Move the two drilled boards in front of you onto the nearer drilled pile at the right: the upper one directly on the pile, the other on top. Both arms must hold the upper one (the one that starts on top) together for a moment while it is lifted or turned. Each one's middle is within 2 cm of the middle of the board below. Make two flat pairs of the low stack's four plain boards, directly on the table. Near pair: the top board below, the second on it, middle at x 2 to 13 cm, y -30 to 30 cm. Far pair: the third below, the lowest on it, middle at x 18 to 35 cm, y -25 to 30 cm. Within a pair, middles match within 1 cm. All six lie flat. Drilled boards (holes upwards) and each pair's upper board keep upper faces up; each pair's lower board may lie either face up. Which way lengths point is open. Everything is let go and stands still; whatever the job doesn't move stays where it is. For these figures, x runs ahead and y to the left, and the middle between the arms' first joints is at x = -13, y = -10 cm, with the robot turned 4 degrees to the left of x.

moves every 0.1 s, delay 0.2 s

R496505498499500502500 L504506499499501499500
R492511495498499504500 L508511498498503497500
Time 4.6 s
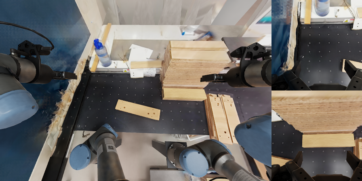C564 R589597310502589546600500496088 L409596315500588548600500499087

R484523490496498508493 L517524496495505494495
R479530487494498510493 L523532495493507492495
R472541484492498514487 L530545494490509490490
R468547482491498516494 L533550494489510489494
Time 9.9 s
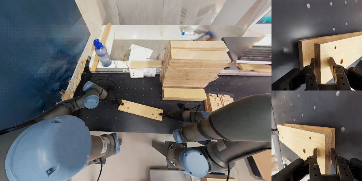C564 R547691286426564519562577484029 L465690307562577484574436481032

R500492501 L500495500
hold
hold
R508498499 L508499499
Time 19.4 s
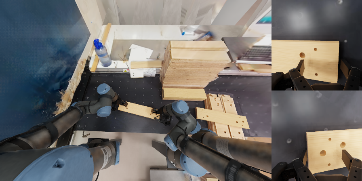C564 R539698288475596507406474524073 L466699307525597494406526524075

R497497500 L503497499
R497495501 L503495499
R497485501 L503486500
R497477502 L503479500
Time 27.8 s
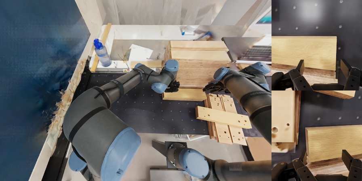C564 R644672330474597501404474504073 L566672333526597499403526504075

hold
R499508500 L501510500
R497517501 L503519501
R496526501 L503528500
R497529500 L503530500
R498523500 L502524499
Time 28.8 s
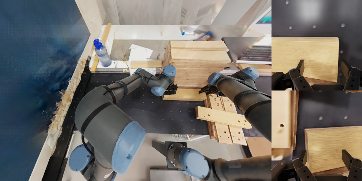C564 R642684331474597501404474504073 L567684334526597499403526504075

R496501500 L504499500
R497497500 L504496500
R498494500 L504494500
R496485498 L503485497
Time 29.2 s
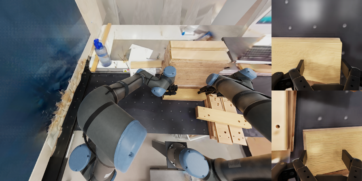C564 R641685331474597501404474504073 L568686334526597499403526504075

R495477496 L502477495
R495481497 L502479495
R497491500 L503487497
R497499501 L504494499
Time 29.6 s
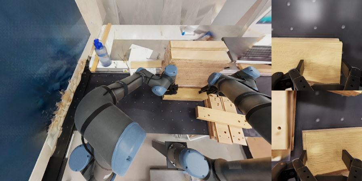C564 R641680329474597501403474504073 L568682333525597498403525504075

R498499501 L504495499
R497499501 L504496499
R497499501 L504496499
R497499501 L504496499
R498499501 L504496499
R490497498 L496494496
R483496495 L488492492
R467493488 L472489487
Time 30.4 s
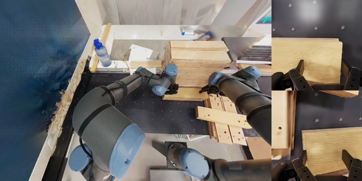C564 R640679329474597501403474504073 L567681333525597498403525504075

R457491485 L462487484
R440492485 L446489484
R432494489 L437491487
R426499484 L432496483
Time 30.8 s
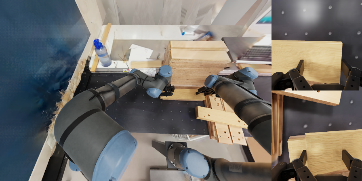C564 R629677325474597501403474504073 L556678328525597498403525504075

R427502478 L433499477
R439509460 L445506460
R450512448 L456510447
R461515437 L467513437
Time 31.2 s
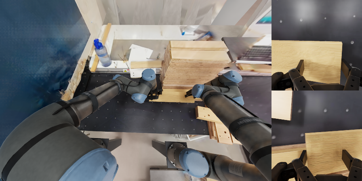C564 R604677317475597501403475504073 L531679320525597498403525504075

R463515437 L469514436
R464516436 L470514435
R464516436 L470514435
R467518443 L473515441
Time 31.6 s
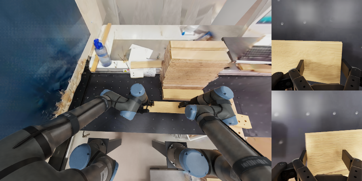C564 R590683295475597501403475504073 L516684298525597498403525504075

R470519449 L477517448
R481522470 L487521469
R489524485 L495523485
R496519499 L503518498
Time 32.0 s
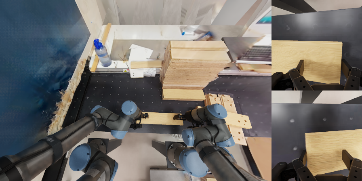C564 R579690274475597501403475504073 L506691277525597498403525504075

R497513499 L503511499
R497506501 L504505500
R497504500 L504503500
R500502500 L500501500
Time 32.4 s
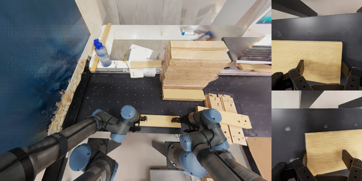C564 R578697272475597501403475504073 L505698275525597499403525504076

R504501501 L497500500
R504500501 L497499501
R503499501 L498499501
hold
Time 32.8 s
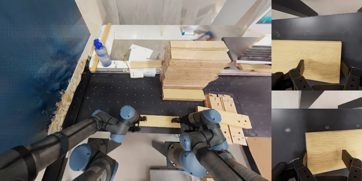C564 R578698272474597501404474504073 L504699275526597499403526504075

hold
hold
hold
R500491501 L500491500
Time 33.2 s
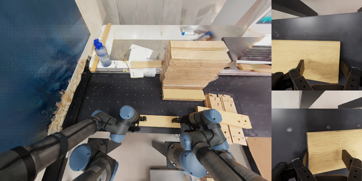C564 R579698272474597501404474504073 L504699275526597499403526504075

R501484501 L499484500
R506471509 L502471508
R512465515 L505464516
R522468537 L517467538
R529478552 L525477553
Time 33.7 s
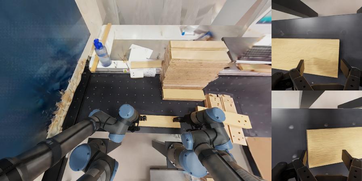C564 R580691274474597501404474504073 L504692276526597499403526504075

R534486563 L532484564
R534485563 L532484563
R534485563 L532484563
R534486563 L533485563
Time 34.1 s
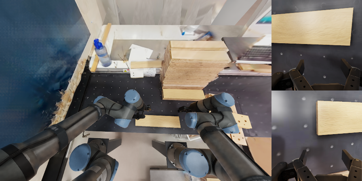C564 R590683292474597501404474504073 L513683296526597499403526504075

R540487558 L539487558
R547489553 L545488553
R560493535 L558493534
R567497520 L566496520
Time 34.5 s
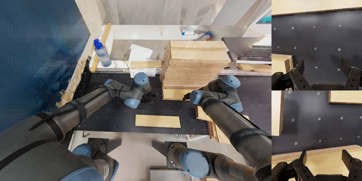C564 R601678312474596501404474504073 L524677316526597499404526504075

R568501510 L568502510
R563502512 L562503512
R553504515 L552504515
R546504517 L545504517
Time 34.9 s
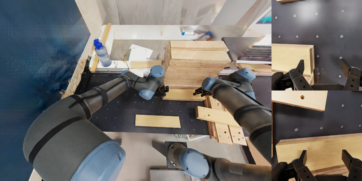C564 R627676323474596501404474504073 L549675327526597499404526504075

R532504514 L532505514
R523503510 L523504510
R511502504 L510503504
R505501502 L504502502
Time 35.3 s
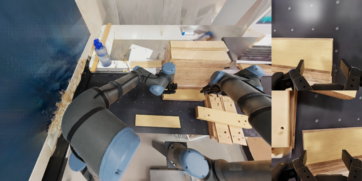C564 R642677329474596501404474504073 L564676332526597499404526504075

hold
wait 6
R499509501 L502510501
R498518501 L503520501
R497527501 L503528501
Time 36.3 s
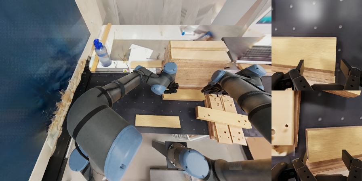C564 R644677330474597501404474504073 L566677333526597499403526504075

R497529501 L502529501
R497524500 L502523500
R497517500 L502517500
R496510499 L503509500
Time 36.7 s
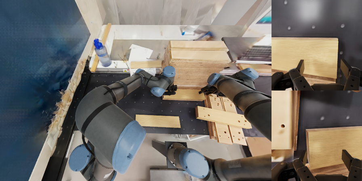C564 R643686331474597501404474504073 L567686334526597499403526504075

R496508500 L504507500
R495503499 L504502500
R495500500 L504499501
R496497499 L503495501
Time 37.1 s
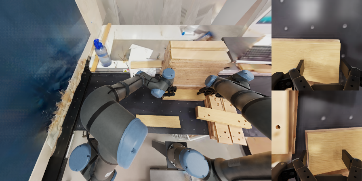C564 R642690331474597501404474504073 L568690333526597499403526504075

R497494500 L503494500
R496486497 L502485498
R494478495 L501476496
R495482497 L501478497
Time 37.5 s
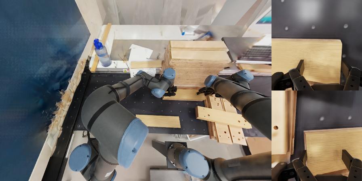C564 R642689330474597501404474504073 L568690333525597498403525504075

R496491500 L503487498
R497499501 L504495500
R497499501 L503495500
R497499501 L503495500
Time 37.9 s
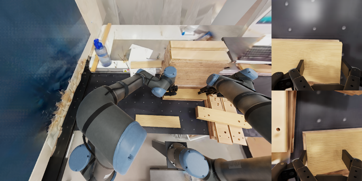C564 R641684329474597501403474504073 L568685332525597498403525504075

R497499501 L503495500
R497499501 L503495500
R497499501 L503495500
R489498497 L496494497
R482496494 L489492494
R466493488 L473489488
R456491485 L463486485
R439492485 L446488485
R432494488 L439490488
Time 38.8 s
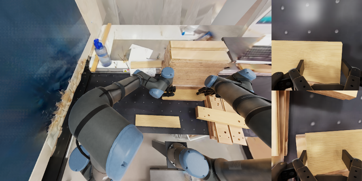C564 R636683327475597501403475504073 L563685330525597498403525504075

R425498485 L433494484
R426499479 L433495479
R437502461 L444498461
R448502448 L456499449
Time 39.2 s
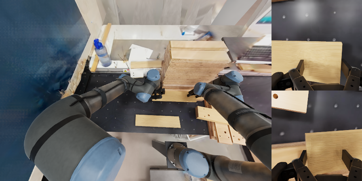C564 R611681321475597501403475504073 L537683323524597498403524504075

R459504436 L466501437
R460504436 L468501436
R462505435 L470501435
R462504435 L470501435
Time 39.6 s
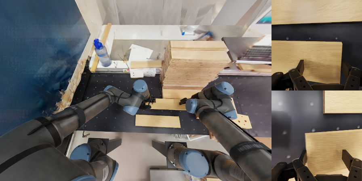C564 R593683301475597501403475504073 L520684304524597498403525504075

R466507441 L473504441
R469509446 L477507447
R480517468 L488514469
R488522484 L496519485
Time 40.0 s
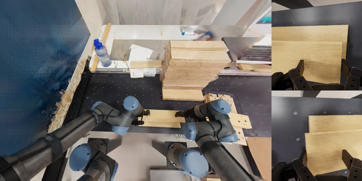C564 R582684281475597501403475504073 L509686283524597498403524504075

R495519498 L503517498
R495512498 L503511499
R496506500 L504504501
R496505500 L504503500
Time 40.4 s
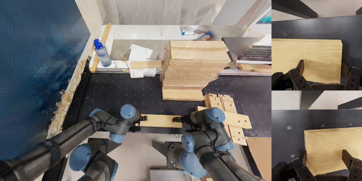C564 R578692272475597501403475504074 L505693275524597499403524504076

R500503500 L501500501
R503501499 L498499501
R503500499 L498498501
hold
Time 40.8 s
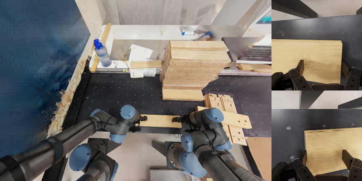C564 R578694272475597501403475504073 L505695275525597499403525504075

hold
hold
R500492500 L499491501
R501484500 L499484500
R507472509 L502472509
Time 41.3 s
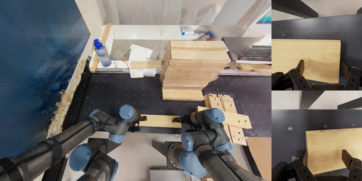C564 R579694272474597501404474504073 L504694275526597499403526504075

R512467516 L506466517
R522475538 L517473539
R528488552 L526486554
R534497564 L532496565
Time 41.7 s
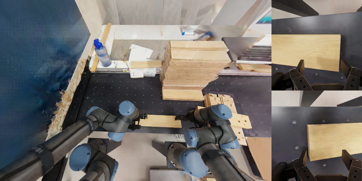C564 R581685275474597501404474504073 L504686277526597499403526504075

R534496564 L532496565
R535497564 L532496564
R535497564 L532496565
R541497558 L539496559
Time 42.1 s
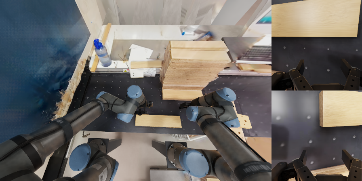C564 R593681298474597501404474504073 L516682301526597499403526504075

R547498552 L546497554
R560499533 L559498534
R567500519 L567500520
R567501510 L568501510
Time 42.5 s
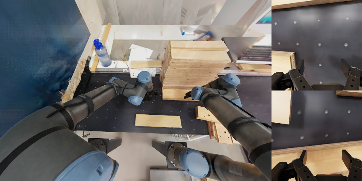C564 R606680317474596501404474504073 L528680320526597499404526504075

R562502512 L563503512
R551503515 L551504515
R545504516 L545504517
R531504514 L531503515
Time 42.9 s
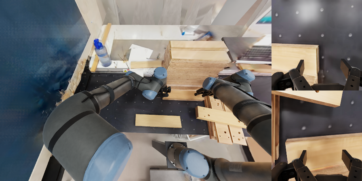C564 R632681325474596501404474504073 L554680328526597499404526504075

R523503510 L523503511
R510501505 L510502505
R505501501 L505502502
R500500499
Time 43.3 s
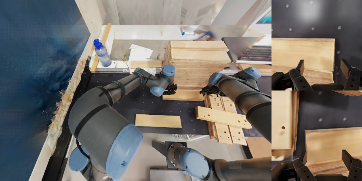C564 R643682330474596501404474504073 L566681333526597499404526504075

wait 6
R499509501 L501510501
R497517502 L503519502
R497527503 L503529501
R497529502 L502531500
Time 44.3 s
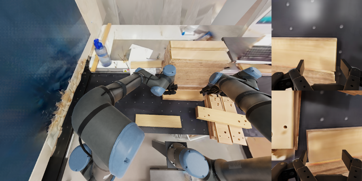C564 R644683330474597501404474504073 L567683333526597499403526504075

R498524501 L501525500
R498517500 L501517500
R497510500 L502510499
R496508500 L503508499
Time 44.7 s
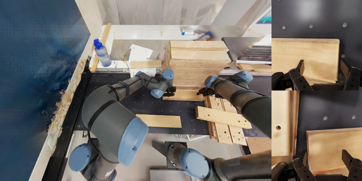C564 R643692330474597501404474504073 L568693334526597499403526504075

R495504500 L503503499
R495502500 L504500500
R496498501 L503496500
R497495501 L503495499
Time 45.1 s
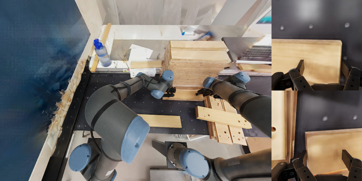C564 R642694330474597501404474504073 L568695334526597499403526504075

R495486499 L502485496
R494478497 L501476494
R495482498 L502478496
R496492500 L503488497
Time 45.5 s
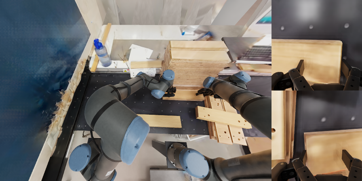C564 R641691330474597501403474504073 L568693333525597498403525504075

R497500502 L504496498
R497500502 L503496499
R497500502 L503496499
R497500502 L503496499
R497500502 L503496499
R497500502 L503496499
R490498499 L497494496
R484495496 L490491493
R469490490 L476486488
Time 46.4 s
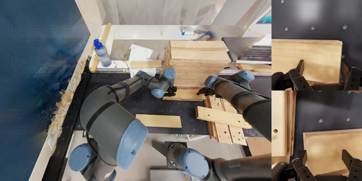C564 R641688329475597501403475504073 L568690333525597499403525504075

R461486487 L467482485
R445487486 L452483485
R437490488 L444486487
R428496490 L435493488
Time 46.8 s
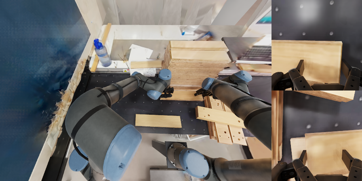C564 R633685326475597501403475504073 L560687329524597498403525504075

R426499491 L433496489
R427504485 L433501483
R429507480 L436504478
R432510473 L439508471
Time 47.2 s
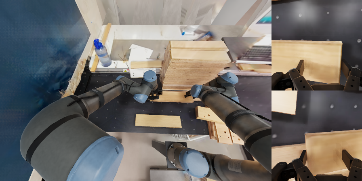C564 R606684320475597501403475504073 L533685324525597499403525504075

R433511471 L440509469
R441514472 L449512471
R448517476 L455514475
R468520487 L476519485
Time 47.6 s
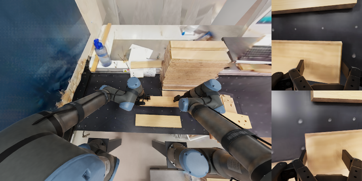C564 R583688310475597501403475504073 L509689314524597499403525504075

R482522494 L490520492
R495518500 L502517498
R495513500 L502512499
R496506501 L504506499
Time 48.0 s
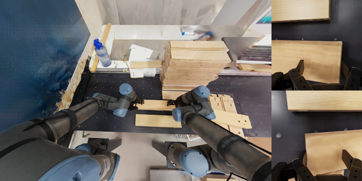C564 R573695305475597501403475504073 L500696309525597499403525504075

R496505501 L504505499
R500502500 L500502499
R503501500 L497501499
R502500500 L497499499
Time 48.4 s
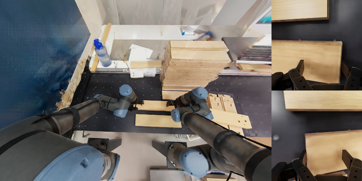C564 R573698305475597501403475504073 L499699309525597499403525504075

L498499500
hold
hold
hold
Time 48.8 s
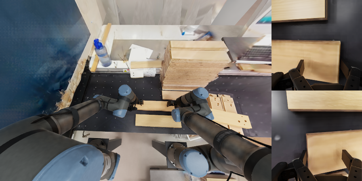C564 R573698305474597501404474504073 L499699309526597499403526504075

R501491501 L499491499
R502482501 L498482499
R514469506 L508470506
R526465512 L519464513
R548471523 L542470524
R560482530 L556480530
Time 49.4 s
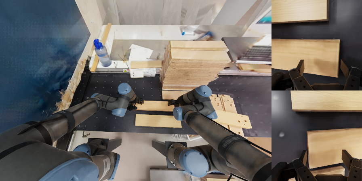C564 R574693306474597501404474504073 L499694309526597499403526504075

R571490533 L568488533
R572490532 L568489530
R575494524 L572493520
R577496518 L575497512
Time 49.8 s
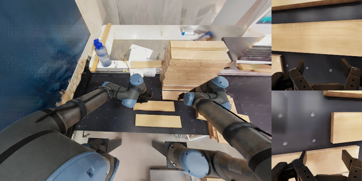C564 R598684317474597501404474504073 L520684320526597499404526504075

R575501513 L574502507
R571503514 L570504508
R559508516 L558508512
R551509518 L550510516
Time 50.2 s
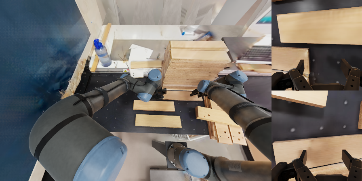C564 R622683324474596501404474504073 L544682325526597499404526504075

R535509515 L534510516
R526507511 L526508512
R512504505 L512504505
R506502501 L505503502
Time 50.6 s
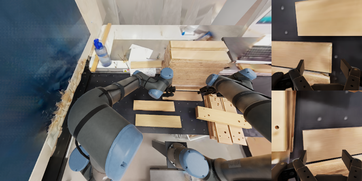C564 R642686331474596501404474504073 L564685331526597499404526504075

hold
hold
R499509500 L501511501
R498517501 L503521502
R498526501 L503530501
